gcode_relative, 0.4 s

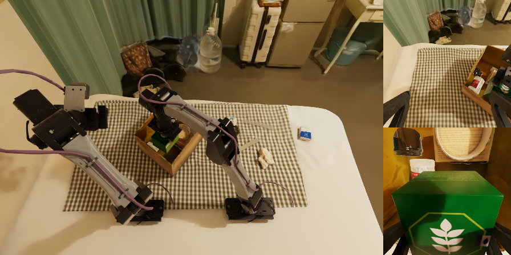R 271 121 188, 4 9 -99, -57 -82 -10, 76. L 208 319 441, 81 3 -59, 0 -100 -6, 90. Camera -195 -4 935, 56 1 -83, -1 -100 -2

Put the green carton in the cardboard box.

T1 G91 G1 X-4.3 Y1.9 Z-39.9 A-3.0 B2.4 C0.2 S74.3
